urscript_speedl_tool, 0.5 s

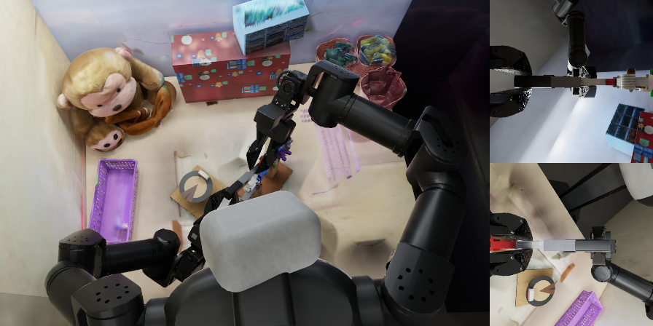R 8 1009 366, -37 75 -54, -82 1 58, 12. L -53 951 281, 45 -62 64, -82 0 57, 20. Camera 1266, -2 93 35, 100 2 0

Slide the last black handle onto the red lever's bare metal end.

speedl(in_tool([0.000, 0.000, 0.000, 0.00, 0.00, 0.00]), a=5) # right
rq_move(255) # right
speedl(in_tool([0.004, -0.001, 0.003, 0.02, 0.00, 0.00]), a=5) # left
rq_move(255) # left
